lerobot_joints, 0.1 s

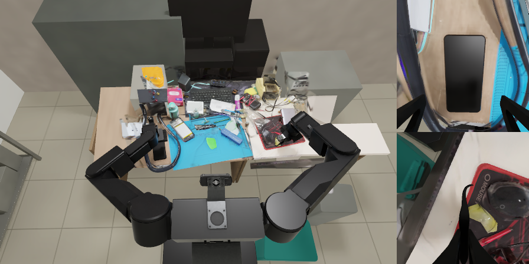R joints -77 51 101 -66 32 63 -41, 455 -416 78, -8 17 -98, 87 49 1, 9. L joints 50 -45 -67 94 69 54 -72, 468 287 87, 17 2 -99, 17 -99 0, 88. Camera -116 45 1207, 49 1 -87, -2 -100 -2
{"right_j1.pos": -76.8, "right_j2.pos": 51.0, "right_j3.pos": 101.1, "right_j4.pos": -65.6, "right_j5.pos": 31.5, "right_j6.pos": 62.6, "right_j7.pos": -40.6, "right_grip.pos": 9, "left_j1.pos": 50.2, "left_j2.pos": -44.6, "left_j3.pos": -66.8, "left_j4.pos": 93.8, "left_j5.pos": 69.2, "left_j6.pos": 54.2, "left_j7.pos": -72.1, "left_grip.pos": 88}

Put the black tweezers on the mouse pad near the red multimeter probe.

{"right_j1.pos": -75.9, "right_j2.pos": 50.5, "right_j3.pos": 104.5, "right_j4.pos": -60.8, "right_j5.pos": 34.9, "right_j6.pos": 57.7, "right_j7.pos": -44.5, "right_grip.pos": 0, "left_j1.pos": 50.2, "left_j2.pos": -44.6, "left_j3.pos": -66.8, "left_j4.pos": 93.8, "left_j5.pos": 69.2, "left_j6.pos": 54.2, "left_j7.pos": -72.1, "left_grip.pos": 88}
